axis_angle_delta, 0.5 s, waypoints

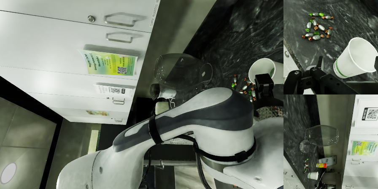R 367 -305 133, 75 35 -55, 61 -69 39, 88. Camera 131 -597 552, 54 83 -13, 0 -16 -99

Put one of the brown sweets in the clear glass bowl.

position: -0.2 2.0 2.4; rotation: -0.55 0.12 0.83 26.7; gripper: 8.8
